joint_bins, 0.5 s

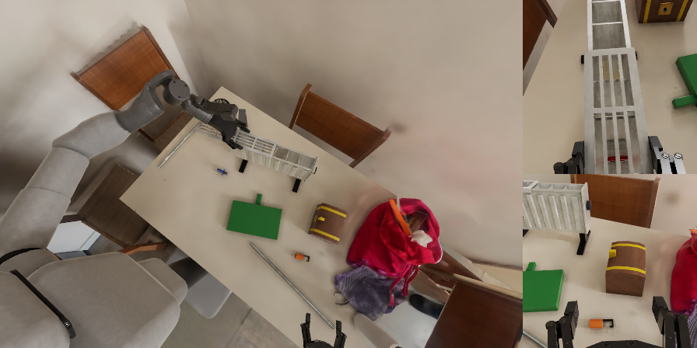R joints -49 18 71 -121 37 22 69, 256 -432 266, 88 38 -29, 41 -91 3, 72. L joints -69 36 61 -68 -34 33 -61, 570 76 213, 21 -74 -65, -96 -27 -1, 62. Camera 353 -161 871, 22 16 -96, 58 -81 0

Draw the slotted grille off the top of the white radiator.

128 128 128 128 128 128 128 255 132 150 126 120 126 119 118 72
